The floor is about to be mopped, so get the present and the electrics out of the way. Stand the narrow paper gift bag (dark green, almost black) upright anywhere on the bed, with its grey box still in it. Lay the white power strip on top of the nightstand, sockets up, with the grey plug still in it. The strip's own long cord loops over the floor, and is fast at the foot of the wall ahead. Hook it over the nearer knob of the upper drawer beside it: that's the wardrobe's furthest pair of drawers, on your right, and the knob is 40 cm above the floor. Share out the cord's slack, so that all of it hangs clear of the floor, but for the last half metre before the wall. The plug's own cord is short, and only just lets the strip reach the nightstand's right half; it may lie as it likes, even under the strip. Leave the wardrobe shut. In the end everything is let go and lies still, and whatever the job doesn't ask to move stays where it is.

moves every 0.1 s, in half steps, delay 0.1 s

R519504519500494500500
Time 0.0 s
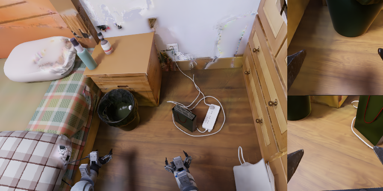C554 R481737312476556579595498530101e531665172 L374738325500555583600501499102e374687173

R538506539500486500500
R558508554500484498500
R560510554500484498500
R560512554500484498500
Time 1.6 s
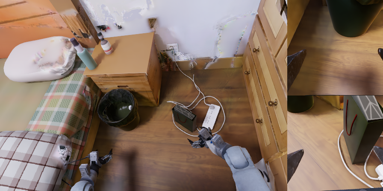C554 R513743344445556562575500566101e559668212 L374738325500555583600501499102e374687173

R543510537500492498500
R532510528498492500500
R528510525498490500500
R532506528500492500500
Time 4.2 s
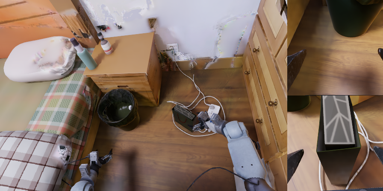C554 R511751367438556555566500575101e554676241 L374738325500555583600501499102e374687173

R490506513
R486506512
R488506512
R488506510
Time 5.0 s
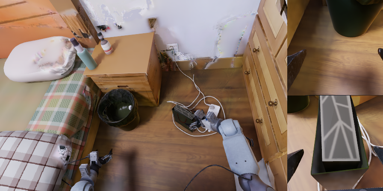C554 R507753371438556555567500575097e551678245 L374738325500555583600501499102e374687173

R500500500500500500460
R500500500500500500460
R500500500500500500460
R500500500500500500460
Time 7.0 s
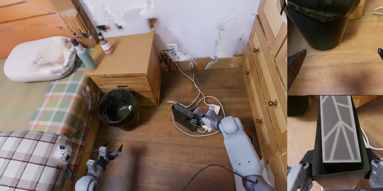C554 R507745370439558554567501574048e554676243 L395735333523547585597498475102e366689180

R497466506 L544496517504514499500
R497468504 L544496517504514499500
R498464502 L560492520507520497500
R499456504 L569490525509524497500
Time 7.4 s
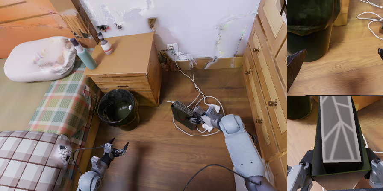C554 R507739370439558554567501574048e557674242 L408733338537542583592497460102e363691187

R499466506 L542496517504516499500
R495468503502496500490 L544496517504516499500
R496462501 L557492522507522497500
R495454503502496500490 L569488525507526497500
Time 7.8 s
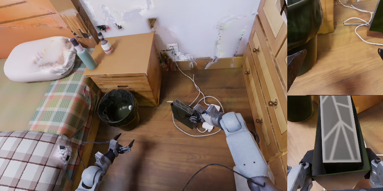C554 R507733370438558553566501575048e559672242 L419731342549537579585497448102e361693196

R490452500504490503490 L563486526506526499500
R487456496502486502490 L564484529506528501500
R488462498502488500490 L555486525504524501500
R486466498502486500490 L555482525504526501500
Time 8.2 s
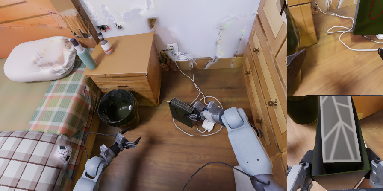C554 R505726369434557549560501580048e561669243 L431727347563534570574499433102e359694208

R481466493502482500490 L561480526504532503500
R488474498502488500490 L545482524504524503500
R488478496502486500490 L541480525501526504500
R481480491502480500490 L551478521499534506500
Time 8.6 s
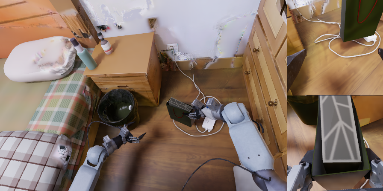C554 R502722367430557543553501585048e562667246 L441724350574534558562501421102e357694222

R479482493502478500490 L547464532501538508500
R481486493502478500490 L543464531499538508500
R481490491502478500490 L536466528498536512500
R481490491502478502490 L530464527496536513500
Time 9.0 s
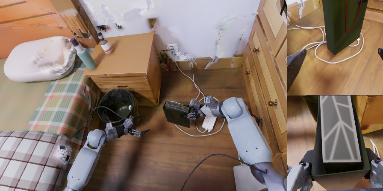C554 R498720364424557531538500592048e562666252 L450718355585538536538503408102e356690242

R479490493500478502490 L526462525496536513500
R479492493500480500490 L522464526496532513500
R486490498502486500490e504482525 L514480516499520508500
R488492498502488502490e507480521 L512484514499516506500
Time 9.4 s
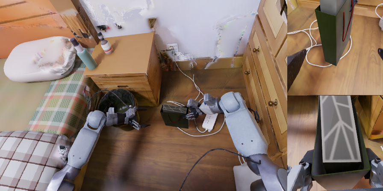C554 R494719361420557520524501597048e560665258 L456710359587546515515503401102e357681264

R492496497500488500490 L513490508497518508500
R490494496500490500490 L514480514499518508500e506448564
R490492498502492500490 L510484512499514506500e499450555
R492494499502494500490e506482513 L503496507499510506500
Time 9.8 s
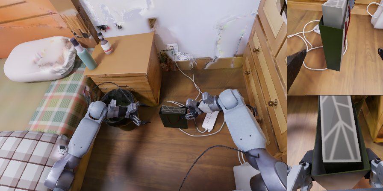C554 R493718360419557513516500599048e560662262 L459706361586550503502502400102e360673275

R492494499502492502490e507480517 L501498504497508504500
R494496497500490500490 L508492503497510504500
R490494496500490500490 L509488506499510504500e504460537
R488494498502490500490 L509488508499510504500e502454539
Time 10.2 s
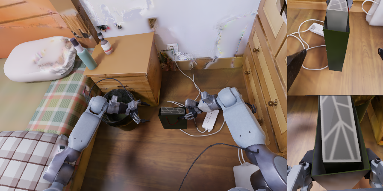C554 R492718359418557509511501599048e561660265 L460705361586552497497500400102e360668280

R490494498502492502490e503482517 L501498506499508506500
R496494501e506482511 L497502506
R504498503
R501498504
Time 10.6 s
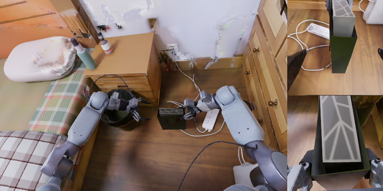C554 R490718358418556505507501600048e561658267 L460704363584554494493500400102e361662285

R499496504
R497494504
R498496502
hold
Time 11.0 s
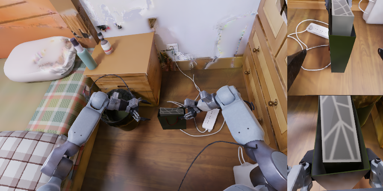C554 R491718359418557505507500600048e561658267 L460704362584554493492500400102e361662285

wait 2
L514508498
L527516496
L543528495
L549536496e521500507
L531526497e507492507
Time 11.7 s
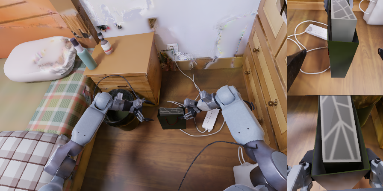C554 R490717359418556506507500600048e561658267 L468708362584553493492500400102e365663286

L523524498
L526520502
L535522498
L521516497
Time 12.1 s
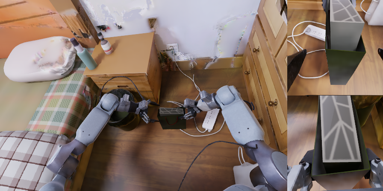C554 R490717359418556506507500600048e561658267 L474711361584554493492500400102e368663287

L512516500e501494504
L512514502e499492506
L512516500
L512510502
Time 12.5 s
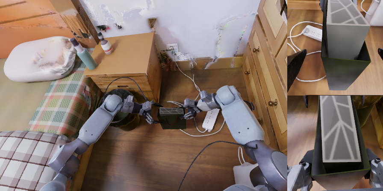C554 R490717359418556506507500600048e561658267 L476714361584554493492500400102e369662288

L514508500
L512510500
L512510500
L508510499e499492504
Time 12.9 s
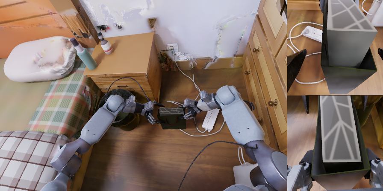C554 R490717359418556506507500600048e561658267 L479715361584554493492500400102e371662288

L504506501500498500460e495492505
L498506502502500500460
L495502503502500500460
L495502503500498500460
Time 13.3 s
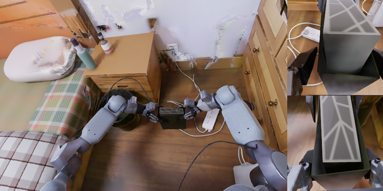C554 R490717359418556506507500600048e561658267 L481716360584553493492500400068e371661289

L496500501500498500460
L496500501500500500460
L498502500500500500460
L498502500498500500460
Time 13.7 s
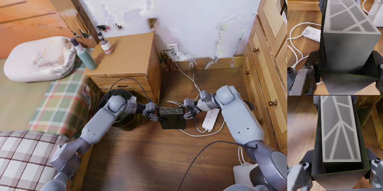C554 R490717359417556506507500600048e561658267 L480716361584553494492501400051e371661289

hold
hold
hold
hold
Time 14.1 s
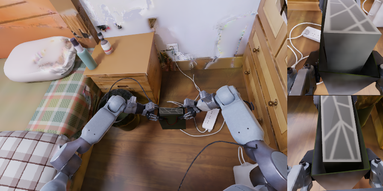C554 R490717359417556506507500600048e561658267 L480716361584553493492500400051e371661289

R502500500500500498540
R502500500500500498540
R502500500500500500540
R498504498498500500530 L504496501
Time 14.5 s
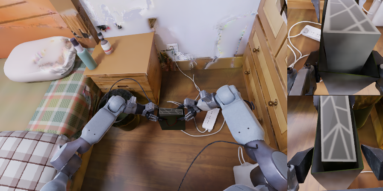C554 R491717359418556506507499600085e561658267 L480717361584554493492499400051e371661289

R498504498498500500516 L504496501
R498502498500500500508 L504496501
L502496502
hold
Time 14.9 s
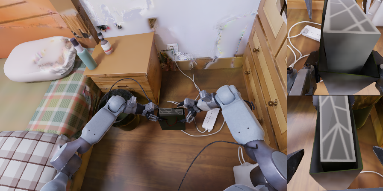C554 R490717359418556506507500600100e561658267 L480717361584554493492499400051e371661289

hold
hold
R516506499 L496470501
R531510497 L489444502
R541514499 L487424506
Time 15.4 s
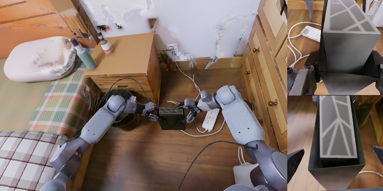C554 R492718359418556506506499600100e561658267 L479714361584554493492499400050e370661289

R540512501498502500500e512480502 L485422504
R540512501e514476502 L486422500
R530512501 L490450500
R526514502498506498500 L492450501
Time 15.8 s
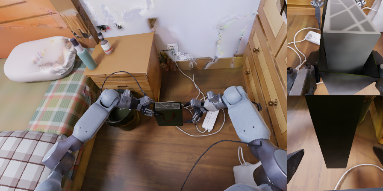C554 R500720358418557506508500600100e563655267 L477698362584553494492500400050e364655290

R530516505500508498500 L486442500e474470508
R540522504498508498500 L483422503502498500490e470460509
R528514505498506500500e508486501 L487450504
R523516510498510500500e511484498 L486458500502498502490
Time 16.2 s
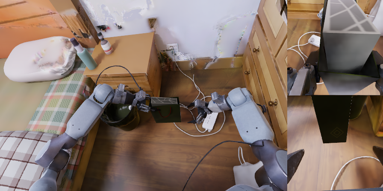C554 R505723359418557510512501599100e564654267 L474686362584553495493501400050e360650291

R526526512499514496500 L477448502500494502490
R530532513499518496500 L470428507500494500490
R519522507498512498500 L481448505
R511520508498512498500 L477456504500492500490
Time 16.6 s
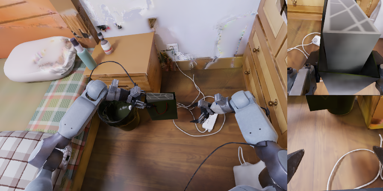C554 R509728362421559517521501598100e565653266 L470677363584554497497500400050e356647291

R511522518498516498500 L465452506500486500490
R512528516496518497500 L458436511502484498490
R508516511498512498500 L475456506502490500490e467476493
R504516511498512498500 L471460505500488500490e465474490
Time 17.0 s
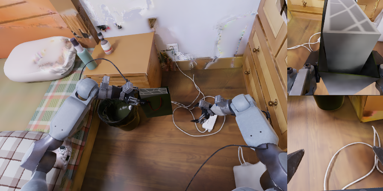C554 R512732365424561524531501595100e565653264 L464667365584553505505500400050e349645289

R507520517498518498500 L456460509500482502490
R512528516498520498500 L445450515502478502490
R507518509498512498500 L468460507502488500490
R507518509498512498500 L467464505502486498490
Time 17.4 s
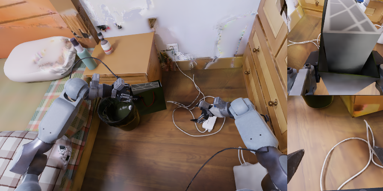C554 R513737368428562532542502591100e566654262 L456659367583554515517500402050e342641285

R509520518498518498500 L451466512500478500490e454478472
R512526514498520498500 L441458517500474500490e440454468
R510526514498520498500 L441460515502474502490
R508528513496520497500 L442466511502472502490
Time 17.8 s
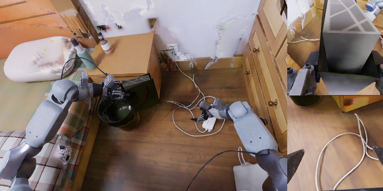C554 R516741372434564540553501585100e566655260 L447651370580553527533499406050e333635281

R506524513496518497500 L445472511501476504490e447424465
R508520511498520498500 L443472511501476504490e455426466
R510520512498522498500 L439470514502474502490
R509522508498518498500 L439474512500476502490
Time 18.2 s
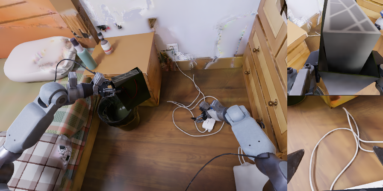C554 R518746375442566548565501576100e566657258 L435644373573553542550499414050e324622274

R509518508498518500500 L441476513500476502490e471448465
R509518506498520500500 L435476516502474502490
R510518504498520500500 L433476515502474502490
R508518503498520500500 L435480514500474502490e479462466
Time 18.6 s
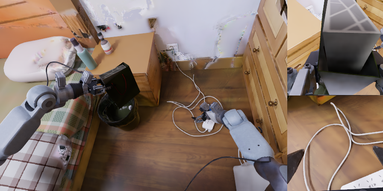C554 R521750377452567556576501565100e566659255 L421638376563554556567499426050e317613266

R510518504498520498500 L433480515500474502490e481462467
R508516503500518498500 L430478517502474502490
R508514503500518500500 L428482517502476502490
R510516502498520500500 L429486515502476500490
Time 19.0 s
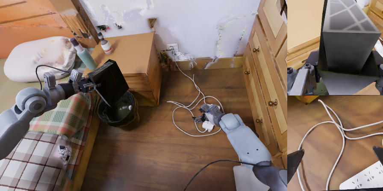C554 R524754379461568562585500553100e565661252 L408635379551554567579500439050e314608260

R510516502498520500500 L422486518500474500490
R502508498500512502500 L452492510500484500490e493472479
R504508499500512502500 L454490511502486502490e493470481
R512510502498516500500 L435494514500480502490
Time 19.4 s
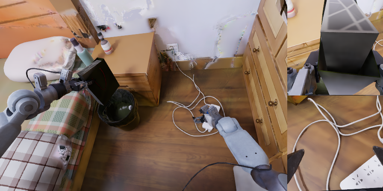C554 R526756379467569565590501544100e564663250 L398633381543554572586499449050e312606256

R510514500498518500500 L418494517500474500490
R504508499500512500500 L445496511502484500490
R505508497500512500500 L449496512502486500490e495476483
R510510500498518500500 L437498514500482500490e497472481
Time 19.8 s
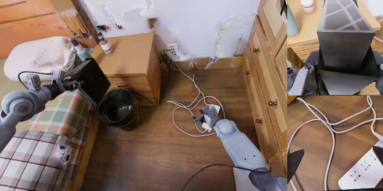C554 R528758379475569568594500534100e563665248 L386632384533554577592499461050e310604252

R511512498498520500500 L416500517500476502490
R504506499500512502500 L441498513502484502490
R507506497500512502500 L447500512502486500490
R512508498500518500500 L435500514500480500490e498486488
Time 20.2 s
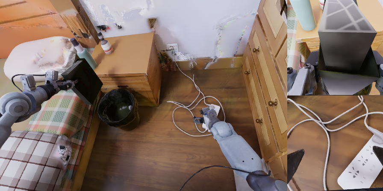C554 R531760379483569570597501524100e562667246 L375632386523554581596500472050e310601249

R509512495498520500500 L418504517500476500490e498482486
R503508496498512500500 L443502511502486502490
R507506497500512500500 L443502511500486502490
R513508496500516500500 L431502513500480500490
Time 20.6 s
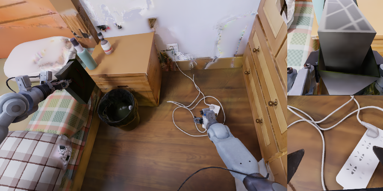C554 R533762379491570571599500512100e560670245 L364633388514554583599500484050e309599247

R511512494500518502500 L416500517502476500490
R507506497500512502500 L443502511502486500490
R509506497500514500500 L445506511500486500490e503484496
R511506498500518500500 L433504513500482500490e502482498
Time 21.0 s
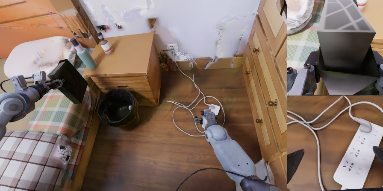C554 R536763378499570571600500502100e557673243 L352633390504554584600499496050e309599247

R507510495500518502500 L416500517500478502490
R507506497500512502500 L445498511500484502490
R509506497498512500500 L447502512500484502490
R513508496498518500500 L439502514502482500490
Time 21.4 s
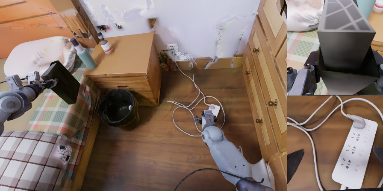C554 R538765378506570571600500491100e554676242 L340634392493554584600500508050e309597247

R511510496500520502500 L419504515502478500490
R506506499500512502500 L444506509500486500490
R511506498500512500500 L447504512500488500490
R515508496500518500500 L437504514500484502490e506488511
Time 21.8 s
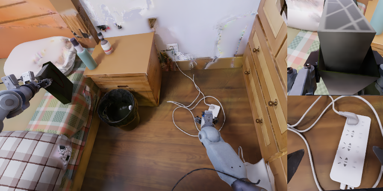C554 R540767377514571569598500480100e551680242 L328634394484554583598499519050e310597248

R511510496500520500500 L419506515500480502490e508490513
R508506499500512500500 L444502509500486502490
R510506500500514500500 L443500511500490500490
R516506499500518500500 L435506514500492500490
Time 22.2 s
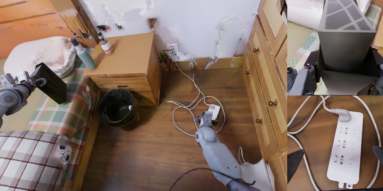C554 R542768376522571567595500469100e547683242 L317635396476554580596500529050e311596249

R511510498500518502500 L421508511500490502490
R511506498500514500500 L442508507500494502490
R508504499500512500500 L456506507
R508504499500510500500 L460506508
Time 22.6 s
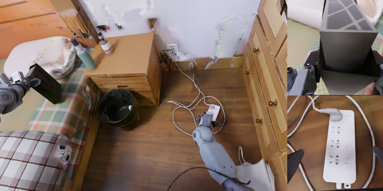C554 R545770375529571564591500459100e543685242 L306636399472554580594500533050e311596250

R508504499500510502500 L455506505
R508504499500508502500 L463506504
R506502501500506500500 L471506503e504486503
R506502501500506500500 L475506502e504484503
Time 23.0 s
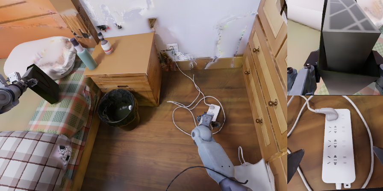C554 R546771375532571562589500454100e541687243 L300637400473554580594500533050e311597250

R504502501 L477500502
R504502499500506500500 L479496503
R504502499 L481498503
R502502500500504500500 L481500503
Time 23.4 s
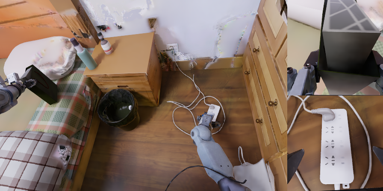C554 R547771375534571561587500451100e539687244 L296637400472554579594500533050e311595250

L486500502
L492502501e504488503
Le504488503
L496498501
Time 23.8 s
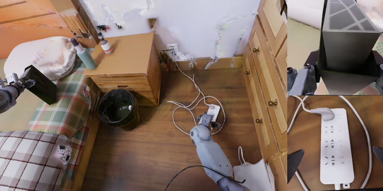C554 R547771375535571561587500450100e539688244 L294638400472554579594500533050e311594251

L496496501
L498498502
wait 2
L500504502
L498510500
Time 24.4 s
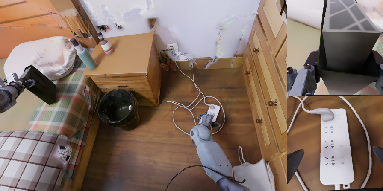C554 R547771375535571561587500450100e539688244 L294638400472554579594500533050e312594251

L498516500
L500518498
L500518498
L500516498
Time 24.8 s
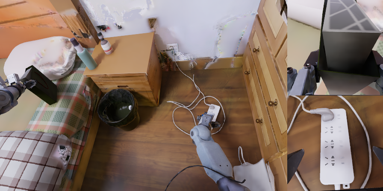C554 R547771375535571561587500450100e539688244 L294640401472554580594500533050e312594251

L498518498e502492500
L498518498e502490500
L498516498
L502514498
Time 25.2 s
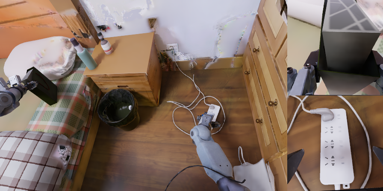C554 R547771375535571561587500450100e539688244 L294642401472554580594500533050e312593251

L502518498
L503520496
L500500500500500500490
hold
